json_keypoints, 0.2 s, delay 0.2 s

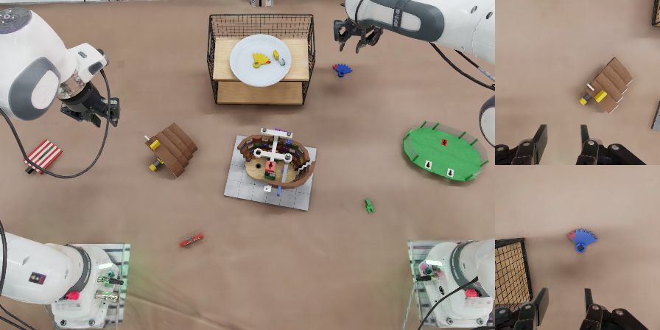R 628 -262 180, -6 1 -100, -13 -99 0, 42. L 352 408 274, -3 -3 -100, 3 -100 3, 36. Camera -41 28 1065, 32 2 -95, -1 -100 -3
{"right": {"points": [635.5, -263.0, 300.0, 631.9, -231.2, 180.3, 624.1, -292.6, 180.2]}, "left": {"points": [355.1, 411.8, 393.4, 352.5, 379.5, 274.5, 350.6, 435.8, 272.6]}}

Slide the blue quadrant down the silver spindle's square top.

{"right": {"points": [643.6, -270.2, 220.5, 651.1, -242.7, 99.9, 635.4, -302.6, 101.2]}, "left": {"points": [359.5, 414.4, 399.4, 359.6, 386.7, 279.3, 359.1, 442.9, 279.5]}}
